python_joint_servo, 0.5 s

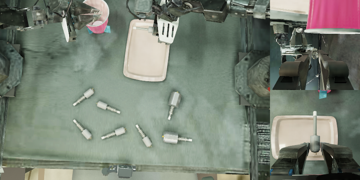R joints -23 2 26 10 42 -24, 131 -83 103, 2 36 -93, 100 -8 0, 21. L joints 29 -10 62 20 -38 -13, 153 100 161, 27 -92 -28, 96 29 -1, 11. Camera -225 -29 930, 19 0 -98, 4 -100 0
right.servo_j([-0.395, 0.040, 0.457, 0.178, 0.724, -0.414])
right.gripper.move(0.021)
left.servo_j([0.507, -0.176, 1.083, 0.352, -0.666, -0.235])
left.gripper.move(0.011)

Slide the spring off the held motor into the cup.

right.servo_j([-0.454, 0.159, 0.465, 0.199, 0.629, -0.482])
right.gripper.move(0.008)
left.servo_j([0.573, -0.176, 1.090, 0.376, -0.645, -0.250])
left.gripper.move(0.000)
